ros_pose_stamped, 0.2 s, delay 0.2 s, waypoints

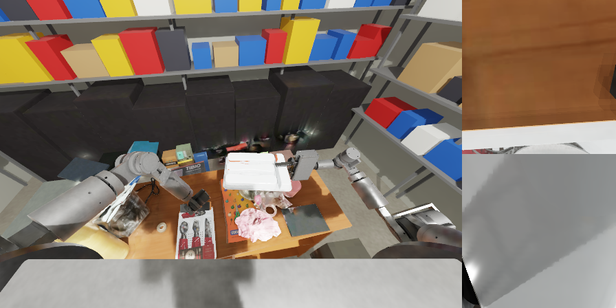R 526 -206 416, -9 100 0, -7 0 -100, 37. L 525 225 27, 48 4 -88, 8 -100 0, 96. Base. Camera 58 2 1006, 69 2 -72, 0 -100 -2
right_pose: {position: {x: 0.5257, y: -0.2056, z: 0.4158}, orientation: {x: -0.706, y: -0.005, z: 0.057, w: 0.706}}
right_gripper: {position: 0.0369}
left_pose: {position: {x: 0.5255, y: 0.2255, z: 0.0271}, orientation: {x: -0.968, y: -0.041, z: -0.247, w: 0.008}}
left_gripper: {position: 0.0959}
base: {forward: 0.0000, left: 0.0000, turn_left: 0.000}

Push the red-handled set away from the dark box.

right_pose: {position: {x: 0.5261, y: -0.2051, z: 0.4166}, orientation: {x: -0.706, y: -0.005, z: 0.054, w: 0.706}}
right_gripper: {position: 0.0195}
left_pose: {position: {x: 0.5015, y: 0.2210, z: 0.0265}, orientation: {x: -0.968, y: -0.040, z: -0.246, w: 0.008}}
left_gripper: {position: 0.0957}
base: {forward: 0.0000, left: 0.0000, turn_left: -0.001}
